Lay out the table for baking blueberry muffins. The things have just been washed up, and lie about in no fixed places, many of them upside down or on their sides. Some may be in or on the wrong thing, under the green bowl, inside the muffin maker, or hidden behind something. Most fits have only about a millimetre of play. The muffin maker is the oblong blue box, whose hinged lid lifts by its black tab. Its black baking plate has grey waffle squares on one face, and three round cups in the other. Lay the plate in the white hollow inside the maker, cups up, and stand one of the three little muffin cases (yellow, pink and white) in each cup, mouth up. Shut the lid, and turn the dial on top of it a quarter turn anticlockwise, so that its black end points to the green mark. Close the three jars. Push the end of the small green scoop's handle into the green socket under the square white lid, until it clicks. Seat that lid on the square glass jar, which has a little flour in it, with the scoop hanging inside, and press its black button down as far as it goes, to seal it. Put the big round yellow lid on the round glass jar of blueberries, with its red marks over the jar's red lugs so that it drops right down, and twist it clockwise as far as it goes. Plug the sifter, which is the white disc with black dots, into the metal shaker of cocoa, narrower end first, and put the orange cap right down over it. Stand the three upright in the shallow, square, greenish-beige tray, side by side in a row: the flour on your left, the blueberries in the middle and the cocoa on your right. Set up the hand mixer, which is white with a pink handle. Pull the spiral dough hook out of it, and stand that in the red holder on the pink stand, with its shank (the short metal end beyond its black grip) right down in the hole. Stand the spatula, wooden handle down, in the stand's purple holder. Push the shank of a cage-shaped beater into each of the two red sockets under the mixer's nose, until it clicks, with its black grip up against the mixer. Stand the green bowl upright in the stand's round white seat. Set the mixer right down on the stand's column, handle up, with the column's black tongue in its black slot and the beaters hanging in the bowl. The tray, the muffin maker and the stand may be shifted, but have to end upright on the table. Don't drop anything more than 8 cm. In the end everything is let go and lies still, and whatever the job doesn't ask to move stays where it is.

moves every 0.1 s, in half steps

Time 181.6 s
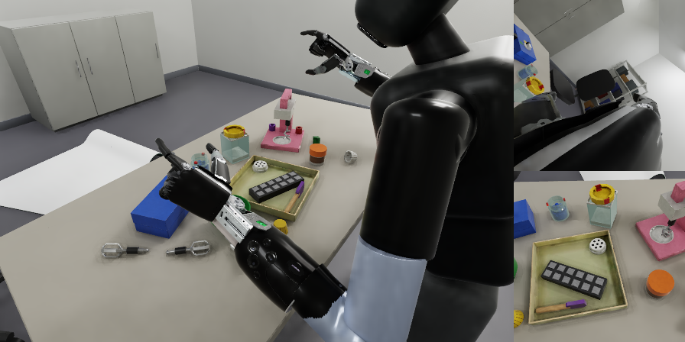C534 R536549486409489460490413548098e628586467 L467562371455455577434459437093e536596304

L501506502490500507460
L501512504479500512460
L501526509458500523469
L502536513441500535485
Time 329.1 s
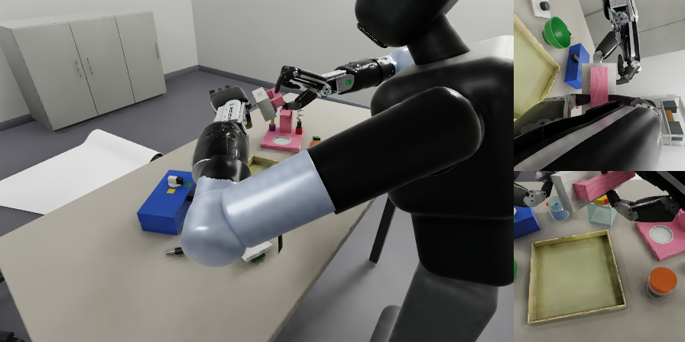C534 R514565437424528441462408505021e608558481 L491570425513558580463428558013e489563323

L506502501
L504502499499498496491
L506502498
L506502498
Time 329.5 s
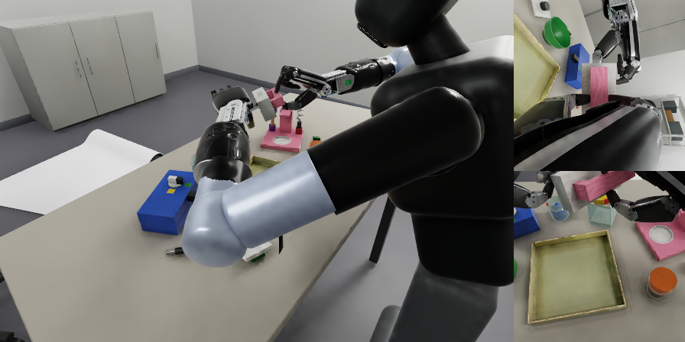C534 R514565437424528441462408505021e608558481 L492570425514558580461428558013e490564323

L506500501
L506500501
L507500500
L507500500
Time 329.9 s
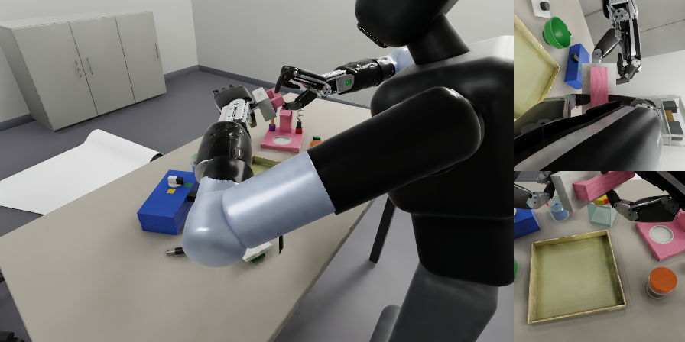C534 R514565437424528440462408505021e608558481 L493569425514558581461428558013e490564323

L506500501
L506498501
L507498500
L507500500
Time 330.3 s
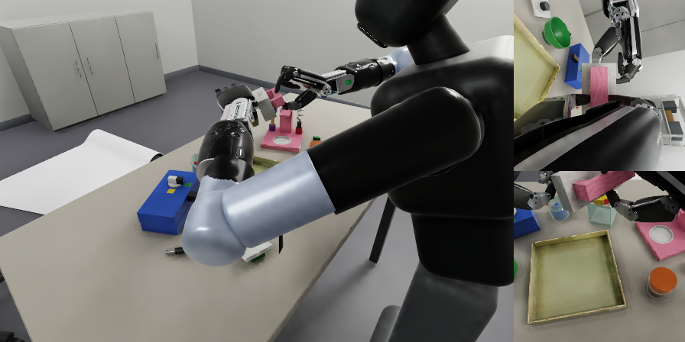C534 R514565437424527440462408505021e608558481 L495569426513558581461428558013e490564323

L507500500
L506500501
L507498500
L508498501
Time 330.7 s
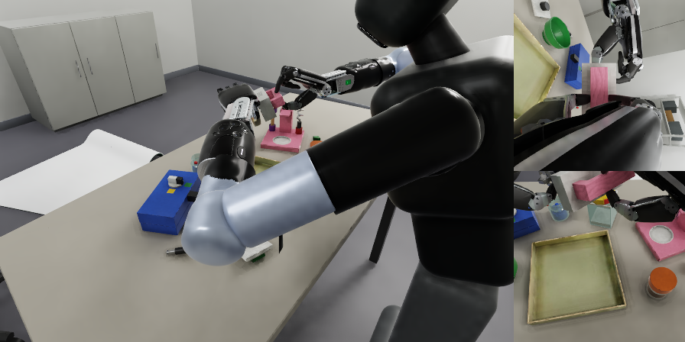C534 R514565437425527440462408505021e608558481 L496568426513558580461428558013e490564323

L508498501
L507498500
L506500501
L506500501
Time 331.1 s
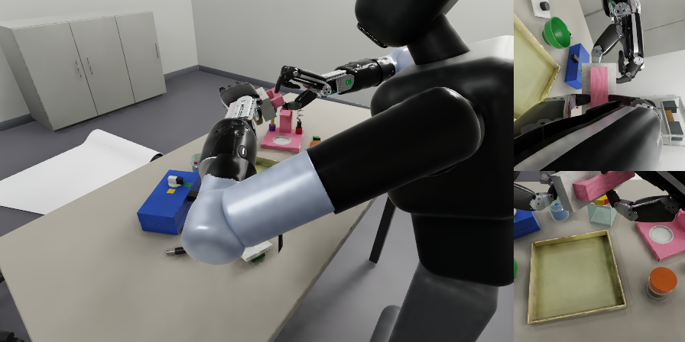C534 R514565437424527440462408505021e608558481 L497568426513558580461429558013e489564324

L506500501
L504500499
L504500499
L504500499
L500500500
hold
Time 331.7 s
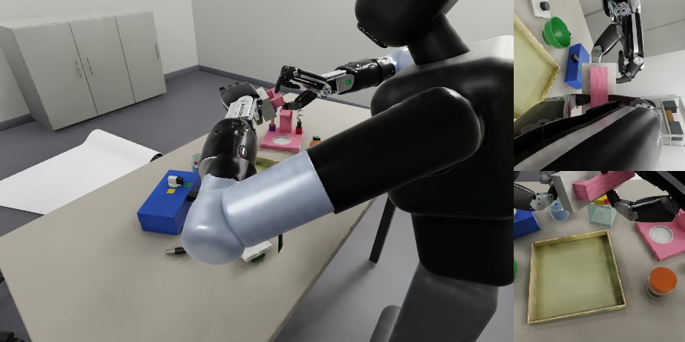C534 R514565437424528441462408505021e608558481 L497568426513558580461429558013e489564324

hold
hold
L500500500500500500524
L500500500500498500524
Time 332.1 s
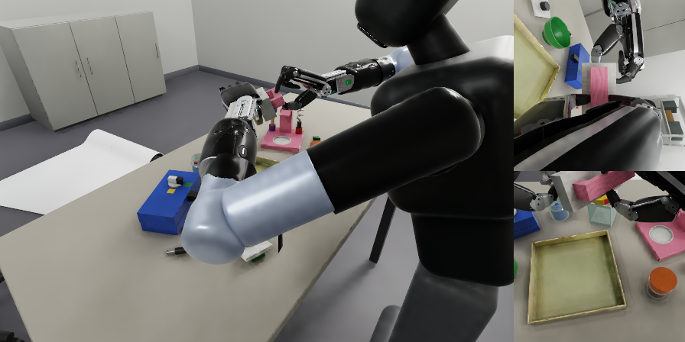C534 R514565437424528441462408505021e608558481 L497568426513558580461429558020e489564324

L500500500500498500516
L500500500500500500505
hold
L497502500
